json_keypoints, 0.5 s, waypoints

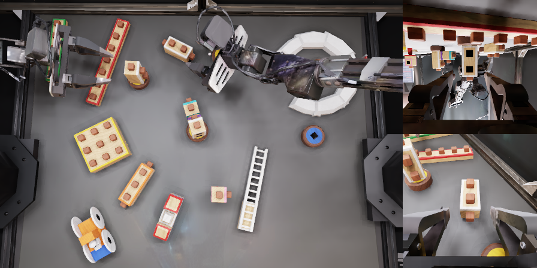R 290 14 44, 40 76 -51, 89 -46 1, 55. L 244 206 78, -4 -96 -27, 100 -5 1, 50. Camera 3 0 712, 14 0 -99, 0 -100 0
{"right": {"points": [242.1, -77.4, 105.5, 257.1, 31.2, 43.8, 323.7, -3.7, 44.5]}, "left": {"points": [249.3, 321.6, 110.0, 278.6, 204.3, 78.4, 209.2, 207.7, 78.0]}}

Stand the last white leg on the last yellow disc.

{"right": {"points": [243.3, -77.0, 110.6, 258.4, 32.6, 50.4, 325.8, -2.9, 50.8]}, "left": {"points": [249.5, 321.6, 110.0, 278.9, 204.2, 78.4, 208.9, 207.8, 77.9]}}
